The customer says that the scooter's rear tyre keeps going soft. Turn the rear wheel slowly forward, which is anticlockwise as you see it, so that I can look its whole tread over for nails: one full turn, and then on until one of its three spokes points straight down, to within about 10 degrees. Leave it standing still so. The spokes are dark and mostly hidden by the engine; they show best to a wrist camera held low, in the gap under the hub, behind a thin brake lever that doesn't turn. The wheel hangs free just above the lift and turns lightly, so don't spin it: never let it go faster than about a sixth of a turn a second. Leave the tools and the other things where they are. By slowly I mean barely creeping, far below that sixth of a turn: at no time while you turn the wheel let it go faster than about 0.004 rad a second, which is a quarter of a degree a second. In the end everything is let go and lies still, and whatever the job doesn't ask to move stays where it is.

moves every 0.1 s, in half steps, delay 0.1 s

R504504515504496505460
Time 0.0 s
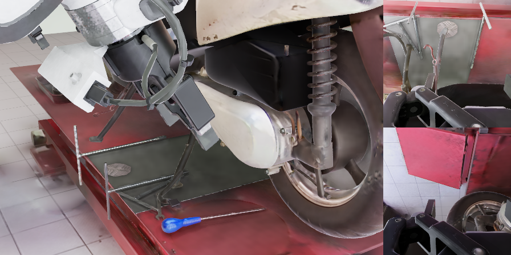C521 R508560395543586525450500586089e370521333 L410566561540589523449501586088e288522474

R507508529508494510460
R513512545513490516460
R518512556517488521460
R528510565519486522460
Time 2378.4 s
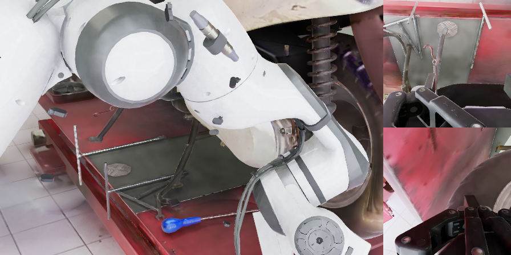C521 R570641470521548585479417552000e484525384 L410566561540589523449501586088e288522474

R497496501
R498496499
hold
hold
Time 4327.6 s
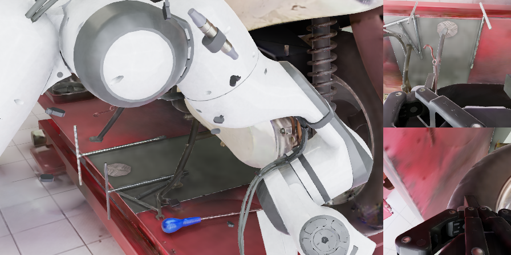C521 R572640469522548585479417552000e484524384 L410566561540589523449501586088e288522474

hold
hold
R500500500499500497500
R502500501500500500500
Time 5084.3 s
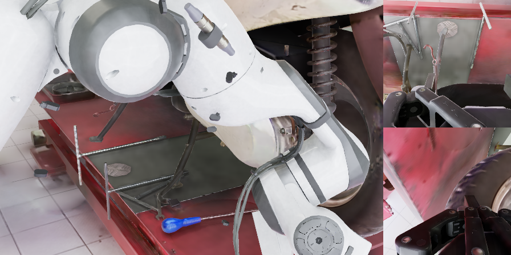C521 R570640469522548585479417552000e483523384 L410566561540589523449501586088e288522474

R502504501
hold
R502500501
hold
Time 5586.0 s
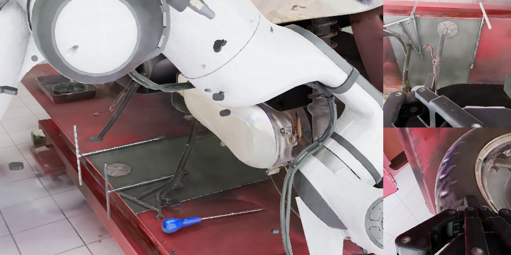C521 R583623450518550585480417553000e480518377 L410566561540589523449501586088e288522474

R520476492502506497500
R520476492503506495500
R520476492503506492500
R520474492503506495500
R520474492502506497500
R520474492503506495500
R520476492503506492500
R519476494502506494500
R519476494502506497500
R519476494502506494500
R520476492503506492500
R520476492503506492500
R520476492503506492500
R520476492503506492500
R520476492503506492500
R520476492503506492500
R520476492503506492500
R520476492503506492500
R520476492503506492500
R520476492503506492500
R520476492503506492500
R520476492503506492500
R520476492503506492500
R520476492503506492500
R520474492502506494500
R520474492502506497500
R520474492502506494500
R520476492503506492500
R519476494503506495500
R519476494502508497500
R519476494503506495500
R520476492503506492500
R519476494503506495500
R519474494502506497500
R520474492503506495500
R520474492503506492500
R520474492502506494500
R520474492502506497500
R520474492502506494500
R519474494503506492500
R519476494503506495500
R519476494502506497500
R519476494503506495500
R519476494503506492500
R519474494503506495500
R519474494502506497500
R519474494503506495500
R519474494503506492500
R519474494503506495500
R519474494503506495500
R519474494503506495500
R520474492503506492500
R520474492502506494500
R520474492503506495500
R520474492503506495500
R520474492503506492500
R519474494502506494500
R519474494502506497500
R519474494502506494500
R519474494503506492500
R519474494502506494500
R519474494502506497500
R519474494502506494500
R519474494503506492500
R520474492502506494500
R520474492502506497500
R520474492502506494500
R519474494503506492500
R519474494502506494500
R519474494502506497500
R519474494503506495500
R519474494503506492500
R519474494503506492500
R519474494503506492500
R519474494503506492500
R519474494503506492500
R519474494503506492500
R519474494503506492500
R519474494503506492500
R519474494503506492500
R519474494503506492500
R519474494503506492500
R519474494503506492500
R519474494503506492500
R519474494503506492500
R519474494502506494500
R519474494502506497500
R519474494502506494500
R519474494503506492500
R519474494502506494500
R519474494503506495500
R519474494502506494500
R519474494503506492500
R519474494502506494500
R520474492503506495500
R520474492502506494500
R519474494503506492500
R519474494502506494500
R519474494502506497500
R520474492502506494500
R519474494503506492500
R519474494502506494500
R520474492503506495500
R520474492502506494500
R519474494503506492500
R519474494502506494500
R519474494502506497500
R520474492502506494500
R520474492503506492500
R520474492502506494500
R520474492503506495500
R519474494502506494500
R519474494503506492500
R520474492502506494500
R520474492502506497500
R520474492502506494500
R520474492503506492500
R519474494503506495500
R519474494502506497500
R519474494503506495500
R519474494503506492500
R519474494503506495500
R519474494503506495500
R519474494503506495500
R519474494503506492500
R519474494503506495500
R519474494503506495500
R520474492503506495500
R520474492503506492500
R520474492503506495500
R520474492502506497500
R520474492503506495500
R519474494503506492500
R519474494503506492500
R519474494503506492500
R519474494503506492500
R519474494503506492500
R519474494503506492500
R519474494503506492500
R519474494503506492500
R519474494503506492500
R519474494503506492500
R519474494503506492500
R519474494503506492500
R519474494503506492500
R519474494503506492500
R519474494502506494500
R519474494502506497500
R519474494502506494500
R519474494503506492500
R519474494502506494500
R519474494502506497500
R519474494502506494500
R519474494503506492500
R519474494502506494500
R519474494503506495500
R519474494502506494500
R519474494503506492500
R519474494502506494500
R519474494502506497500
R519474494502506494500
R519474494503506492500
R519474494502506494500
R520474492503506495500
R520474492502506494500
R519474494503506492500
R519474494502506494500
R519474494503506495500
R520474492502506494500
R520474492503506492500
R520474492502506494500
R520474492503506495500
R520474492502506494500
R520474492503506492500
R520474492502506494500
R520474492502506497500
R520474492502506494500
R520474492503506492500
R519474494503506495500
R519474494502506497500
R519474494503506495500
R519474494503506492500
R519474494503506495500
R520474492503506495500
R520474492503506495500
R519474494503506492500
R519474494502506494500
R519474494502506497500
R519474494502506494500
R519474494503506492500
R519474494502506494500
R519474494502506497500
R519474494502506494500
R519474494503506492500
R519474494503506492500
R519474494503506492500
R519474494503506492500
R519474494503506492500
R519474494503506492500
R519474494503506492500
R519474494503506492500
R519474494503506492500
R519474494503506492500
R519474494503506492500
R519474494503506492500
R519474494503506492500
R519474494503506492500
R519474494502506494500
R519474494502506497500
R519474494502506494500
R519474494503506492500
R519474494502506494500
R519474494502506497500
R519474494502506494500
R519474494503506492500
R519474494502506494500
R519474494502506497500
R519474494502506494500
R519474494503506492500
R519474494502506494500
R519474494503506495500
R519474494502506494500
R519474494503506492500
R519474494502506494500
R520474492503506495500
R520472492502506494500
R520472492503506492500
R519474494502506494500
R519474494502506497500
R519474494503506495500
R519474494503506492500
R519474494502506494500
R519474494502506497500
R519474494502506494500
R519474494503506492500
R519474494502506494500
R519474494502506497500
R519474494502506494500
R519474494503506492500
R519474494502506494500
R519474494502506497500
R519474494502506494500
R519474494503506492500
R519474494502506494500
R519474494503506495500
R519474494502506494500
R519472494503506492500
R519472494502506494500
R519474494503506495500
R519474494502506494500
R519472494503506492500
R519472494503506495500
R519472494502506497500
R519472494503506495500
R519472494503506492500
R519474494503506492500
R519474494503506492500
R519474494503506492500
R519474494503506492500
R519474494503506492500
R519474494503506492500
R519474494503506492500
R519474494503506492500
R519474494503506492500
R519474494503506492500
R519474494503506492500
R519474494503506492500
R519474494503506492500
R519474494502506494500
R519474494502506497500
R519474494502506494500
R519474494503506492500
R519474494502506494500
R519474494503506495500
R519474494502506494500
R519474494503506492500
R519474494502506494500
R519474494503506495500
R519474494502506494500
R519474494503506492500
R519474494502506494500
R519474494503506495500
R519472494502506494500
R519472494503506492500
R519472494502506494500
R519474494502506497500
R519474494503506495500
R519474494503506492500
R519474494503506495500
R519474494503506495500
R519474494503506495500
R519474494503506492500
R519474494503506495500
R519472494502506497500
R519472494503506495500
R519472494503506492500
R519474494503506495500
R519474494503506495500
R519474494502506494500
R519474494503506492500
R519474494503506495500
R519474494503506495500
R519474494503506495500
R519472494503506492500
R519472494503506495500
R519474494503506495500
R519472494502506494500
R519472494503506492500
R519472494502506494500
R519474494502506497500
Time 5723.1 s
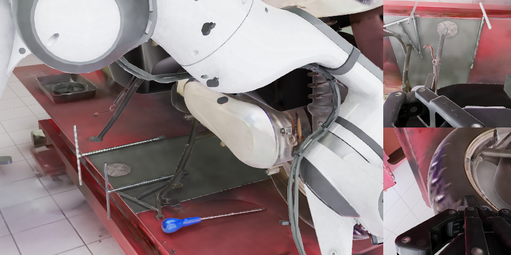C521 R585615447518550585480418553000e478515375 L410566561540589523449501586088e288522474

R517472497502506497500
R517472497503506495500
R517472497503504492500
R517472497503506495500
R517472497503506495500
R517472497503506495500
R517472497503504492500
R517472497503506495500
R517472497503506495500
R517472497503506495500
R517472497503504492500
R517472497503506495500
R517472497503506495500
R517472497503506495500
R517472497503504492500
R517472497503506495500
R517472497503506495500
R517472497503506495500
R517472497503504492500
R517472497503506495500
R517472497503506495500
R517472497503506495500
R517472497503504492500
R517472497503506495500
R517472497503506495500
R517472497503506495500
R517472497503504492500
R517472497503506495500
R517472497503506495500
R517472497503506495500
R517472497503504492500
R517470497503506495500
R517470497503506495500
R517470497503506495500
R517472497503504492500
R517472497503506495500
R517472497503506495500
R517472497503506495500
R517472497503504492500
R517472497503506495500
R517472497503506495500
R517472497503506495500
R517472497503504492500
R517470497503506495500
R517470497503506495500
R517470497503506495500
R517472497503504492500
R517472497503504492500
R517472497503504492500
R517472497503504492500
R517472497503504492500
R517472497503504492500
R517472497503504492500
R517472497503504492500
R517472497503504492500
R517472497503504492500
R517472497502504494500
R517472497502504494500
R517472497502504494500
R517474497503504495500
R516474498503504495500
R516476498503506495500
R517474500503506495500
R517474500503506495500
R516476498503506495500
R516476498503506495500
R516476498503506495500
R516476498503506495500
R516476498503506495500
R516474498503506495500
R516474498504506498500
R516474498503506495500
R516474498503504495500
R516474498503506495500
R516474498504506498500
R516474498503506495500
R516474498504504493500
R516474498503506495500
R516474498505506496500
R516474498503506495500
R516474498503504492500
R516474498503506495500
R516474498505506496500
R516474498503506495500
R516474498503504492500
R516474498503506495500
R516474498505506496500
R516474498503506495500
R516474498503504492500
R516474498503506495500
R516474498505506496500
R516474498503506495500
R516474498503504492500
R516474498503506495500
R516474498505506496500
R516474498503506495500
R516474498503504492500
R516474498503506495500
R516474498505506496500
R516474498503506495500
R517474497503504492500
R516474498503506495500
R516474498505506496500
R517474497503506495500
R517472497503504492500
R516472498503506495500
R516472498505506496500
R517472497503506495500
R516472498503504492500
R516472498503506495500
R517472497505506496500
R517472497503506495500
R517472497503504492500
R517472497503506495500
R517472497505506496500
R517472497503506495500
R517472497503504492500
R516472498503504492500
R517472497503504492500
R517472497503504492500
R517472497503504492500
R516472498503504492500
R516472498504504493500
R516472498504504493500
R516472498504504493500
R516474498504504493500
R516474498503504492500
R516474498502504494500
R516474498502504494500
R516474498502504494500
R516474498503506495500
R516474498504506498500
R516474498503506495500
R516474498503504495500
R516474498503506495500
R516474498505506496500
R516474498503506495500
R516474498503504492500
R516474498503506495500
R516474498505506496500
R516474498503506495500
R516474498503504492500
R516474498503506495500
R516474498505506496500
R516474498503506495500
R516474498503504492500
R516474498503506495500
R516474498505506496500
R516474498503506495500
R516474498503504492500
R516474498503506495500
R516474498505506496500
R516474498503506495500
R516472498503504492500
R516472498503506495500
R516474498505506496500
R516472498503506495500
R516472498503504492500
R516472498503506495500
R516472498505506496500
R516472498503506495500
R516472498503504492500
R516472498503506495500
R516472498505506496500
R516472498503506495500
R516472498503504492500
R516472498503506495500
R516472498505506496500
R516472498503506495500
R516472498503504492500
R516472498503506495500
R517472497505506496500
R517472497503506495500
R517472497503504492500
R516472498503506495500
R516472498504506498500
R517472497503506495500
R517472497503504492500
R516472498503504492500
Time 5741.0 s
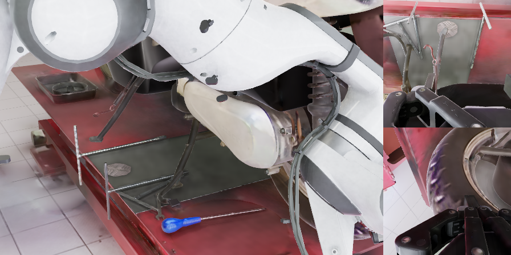C521 R585614446518550585480418553000e477514375 L410566561540589523449501586088e288522474

R517472497503504492500
R517472497503504492500
R516472498503504492500
R516472498503504492500
R516472498503504492500
R516472498503504492500
R516472498503504492500
R516472498503504492500
R516472498503504492500
R516472498503504492500
R516472498503504492500
R516472498503504492500
R516472498503506495500
R516472498503506495500
R516472498503506495500
R516472498503504492500
R516472498503506495500
R517472497503506495500
R517472497503506495500
R517472497503504492500
R517472497503506495500
R516472498503506495500
R517472497503506495500
R517472497503504492500
R517472497503506495500
R516472498503506495500
R516472498503506495500
R517472497503504492500
R517472497503506495500
R517472497503506495500
R517472497503506495500
R517472497503504492500
R517472497503506495500
R517472497503506495500
R517472497503506495500
R517470497503504492500
R517470497503506495500
R517470497503506495500
R516472498503506495500
R516472498503504492500
R516472498503506495500
R517472497505506496500
R516472498503506495500
R516472498503504492500
R516472498503506495500
R516472498505506496500
R516472498503506495500
R516472498503504492500
R516472498503506495500
R516472498505506496500
R516472498503506495500
R516472498503504492500
R517472497503506495500
R517472497505506496500
R517472497503506495500
R517470497503504492500
R517472497503506495500
R517472497505506496500
R516472498503506495500
R516472498503504492500
R516472498503504492500
R516472498503504492500
R516472498503504492500
R516472498503504492500
R516472498503504492500
R516472498503504492500
R516472498503504492500
R516472498503504492500
R516472498503504492500
R516472498503504492500
R516472498503504492500
R516472498503504492500
R516472498503504492500
R516472498503506495500
R516472498504506498500
R516472498503506495500
R516472498503504492500
R516472498503506495500
R517472497503506495500
R517472497503506495500
R517472497503504492500
R517472497503506495500
R517472497503506495500
R516470498503506495500
R516470498503504492500
R517470497503506495500
R516472498503506495500
R516472498503506495500
R516472498503504492500
R516472498503506495500
R516472498503506495500
R516472498503506495500
R516472498503504492500
R516472498503506495500
R516472498503506495500
R516472498503506495500
R516472498503504492500
R516472498503506495500
R516472498503506495500
R516470498503506495500
R516470498503504492500
R516470498503506495500
R516472498503506495500
R516472498503506495500
R516472498503504492500
R516472498503506495500
R516472498505506496500
R516472498503506495500
R516472498503504492500
R516472498503506495500
R516472498505506496500
R516472498503506495500
R516470498503504492500
R516470498503506495500
R516472498505506496500
R516472498503506495500
R516472498503504492500
R516472498503506495500
R516472498505506496500
R516472498503506495500
R516472498503504492500
R516472498503504492500
R516472498503504492500
R516472498503504492500
R516472498503504492500
R516472498503504492500
R516472498503504492500
R516472498503504492500
R516472498503504492500
R516472498503504492500
R516472498503504492500
R516472498503504492500
R516472498503504492500
R516472498503504492500
R516472498503506495500
R516472498505506496500
R516472498503506495500
R516470498503504492500
R516470498503506495500
R516470498505506496500
R516472498503506495500
R516472498503504492500
R516472498503506495500
R516472498504506498500
R516472498503506495500
R516472498503504492500
R516472498503504495500
R516472498503506495500
R516472498503504495500
R516472498503504492500
R516472498503504495500
R516472498503506495500
R516472498503504495500
R516472498503504492500
R516472498503504495500
R516472498503506495500
R516472498503504495500
R516472498503504492500
R516472498503504495500
R516472498503506495500
R516472498503504495500
R516472498503504492500
R516472498503504495500
R516472498503506495500
R516472498503504495500
R516472498503504492500
R516472498503504495500
R516472498505506496500
R516472498503504495500
R516472498503504492500
R516472498503504495500
R516472498505506496500
R516472498503504495500
R516472498503504492500
R516472498503504495500
R516472498505506496500
R516472498503506495500
R516472498503504492500
R516472498503506495500
R516472498505506496500
R516472498503506495500
R516472498503504492500
R516472498503504492500
R516472498503504492500
R516472498503504492500
R516472498503504492500
R516472498503504492500
R516472498503504492500
R516472498503504492500
R516472498503504492500
R516472498503504492500
R516472498503504492500
R516472498503504492500
R516472498503504492500
R516472498503504492500
R516472498503506495500
R516472498504506498500
R516472498503506495500
R516472498503504492500
R516472498503504495500
R516472498503506495500
R516470498503504495500
R516470498503504492500
R516472498503504495500
R516472498503506495500
R517472500503504495500
R516472498503504492500
R517472500503504495500
R517472500505506496500
R517472500503504495500
R517472500503504492500
R517472500503504495500
R517472500505506496500
R517472500503504495500
R517472500503504492500
R517472500503504495500
R517472500505506496500
R517472500503504495500
R517472500503504492500
R517472500503504495500
R516472498505506496500
R517472500503504495500
R517472500503504492500
R517472500503504495500
R516472498505506496500
R517472500503504495500
R516472498503504492500
R517472500503504495500
R516472498505506496500
R517472500503504495500
R517472500503504492500
R516472498503504495500
R516472498505506496500
R516472498503506495500
R517472500503504492500
R517472500503506495500
R517472500505506496500
R517472500503506495500
R517472500503504492500
R517470500503506495500
R516470498505506496500
R516470498503506495500
R517470500503504492500
R517472500503504492500
R517472500503504492500
R517472500504504493500
R517472500504504493500
R517472500504504493500
R517472500504504493500
R517472500503504492500
R517472500502504494500
R517472500502504494500
R517472500503504495500
R517474500503504495500
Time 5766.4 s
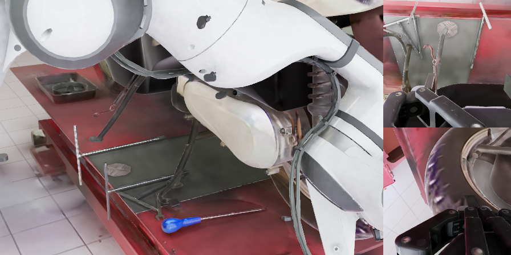C521 R585612446519550585480418553000e477514374 L410566561540589523449501586088e288522474

R517474500503504495500
R517474500503504495500
R516474501503504495500
R516474501503504495500
R517474500503506495500
R517474500504506498500
R517474500503506495500
R516474501503504495500
R517474500503506495500
R517474500504506498500
R517474500503506495500
R517474500503504492500
R517474500503504495500
R517474500505506496500
R517474500503504495500
R517474500503504492500
R517474500503504495500
R517474500505506496500
R517474500503504495500
R517474500503504492500
R517474500503504495500
R517474500505506496500
R517474500503504495500
R517472500503504492500
R517472500503504495500
R517472500505506496500
R517472500503504495500
R517472500503504492500
R517472500503504495500
R517472500505506496500
R517472500503504495500
R517472500503504492500
R517472500503504492500
R517472500503504492500
R517472500503504492500
R517472500503504492500
R517472500503504492500
R517472500503504492500
R517472500503504492500
R517472500503504492500
R517472500503504492500
R517472500503504492500
R517472500503504492500
R517472500503504492500
R517472500503504492500
R496486481503504495500
R475498462503504495500
R467502456503504495500
R464502456503504495500
R458500469503502495500
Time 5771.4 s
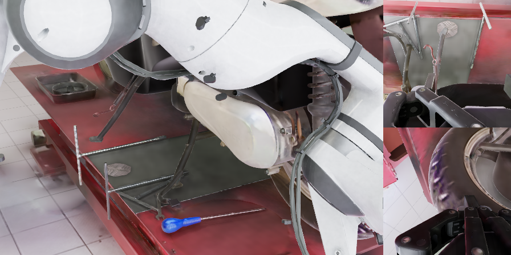C521 R586613443520550584481418553000e477514374 L410566561540589523449501586088e288522474

R444520493
R433542510
R437540511
R436546517
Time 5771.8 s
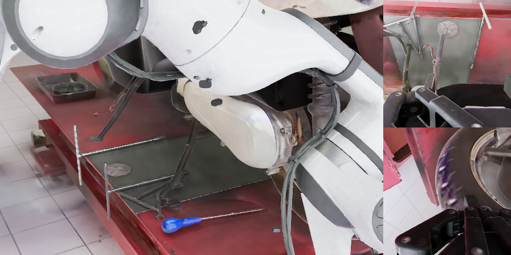C521 R583617441521549585481417553000e476513373 L410566561540589523449501586088e288522474

R442546518
R445546521
R453538516
R457532514498502496540
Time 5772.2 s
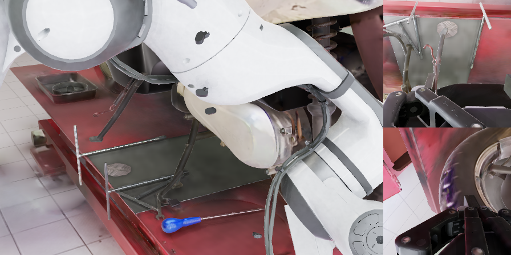C521 R577624445520548586480416551000e477514374 L410566561540589523449501586088e288522474

R461526512498502496540
R461524512498502496540
R462522510498502496540
R463522509498500496540
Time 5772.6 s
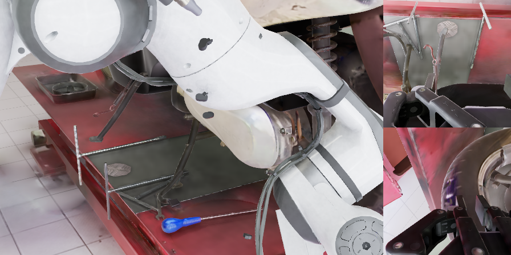C521 R575626447520548586481416551026e477515375 L410566561540589523449501586088e288522474

R464520507499500494540
R464520507499502494540
R464520507498502496539
R466516504496502495530
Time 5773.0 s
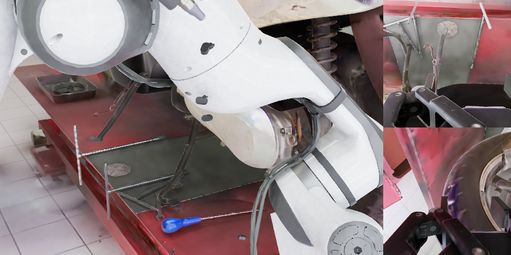C521 R573628448520547586480416551063e478515375 L410566561540589523449501586088e288522474

R470512501496502495521
R473508501496502495511
R474506499
R473506496
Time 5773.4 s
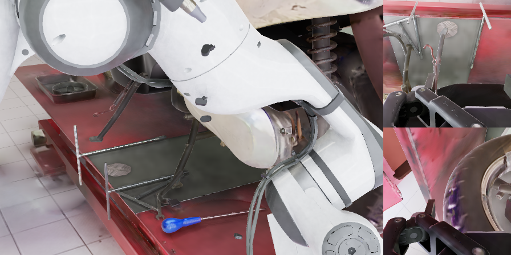C521 R573629449520548586480416551089e478515376 L410566561540589523449501586088e288522474

R473506496
R476502496
R482496495
R489490495
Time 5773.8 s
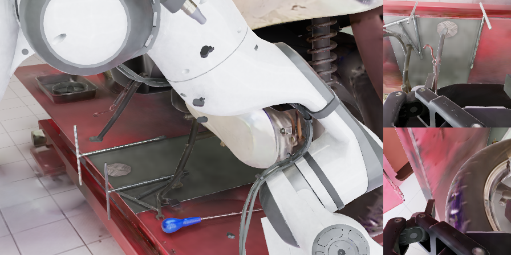C521 R570632449521549585480417553089e477515376 L410566561540589523449501586088e288522474

R495488494
R499492494
R502496497
hold
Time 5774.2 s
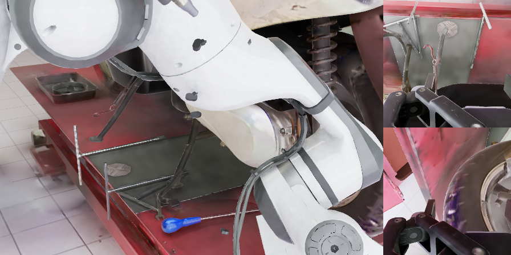C521 R569630448522549585479418553089e476513375 L410566561540589523449501586088e288522474

R502504501
R502504504
R502504504
R502504504
R503504502
R503504502
R503504502
R503504502
R503502502
R504502501
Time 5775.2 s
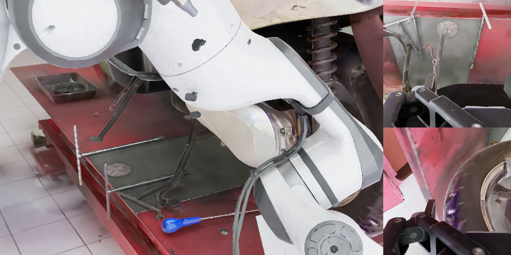C521 R569630448522549585479418553089e476513375 L410566561540589523449501586088e288522474

R504500501
R504500501
R504498501
hold
hold
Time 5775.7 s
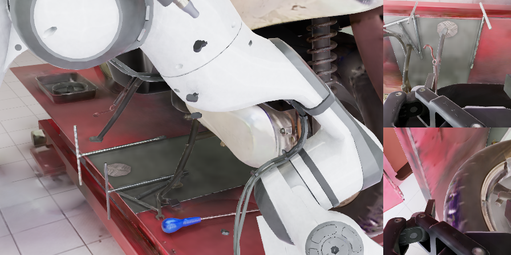C521 R569630449522549585479418553089e476514375 L410566561540589523449501586088e288522474

hold
hold
hold
hold
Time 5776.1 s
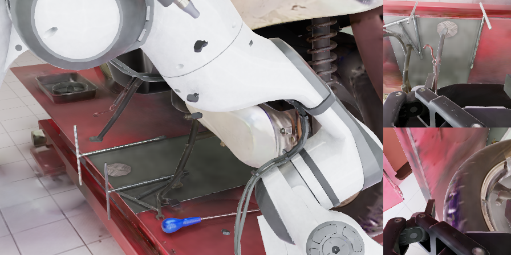C521 R570630449522548585479418553089e476514375 L410566561540589523449501586088e288522474

done
